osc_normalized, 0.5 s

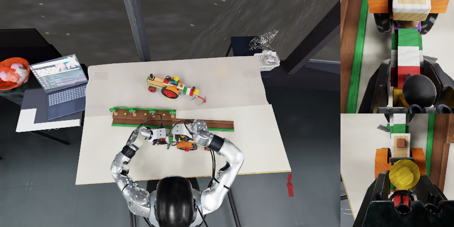R 295 -58 169, 3 30 -95, 100 -9 1, 31. L 302 38 77, -6 -71 -70, -100 7 1, 38. Camera 77 4 1031, 37 1 -93, -3 -100 -2

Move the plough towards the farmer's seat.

[0.000, 0.000, 0.000, 0.000, 0.000, 0.000, 0.58, 0.005, 0.000, 0.027, 0.000, 0.000, 0.000, 0.44]
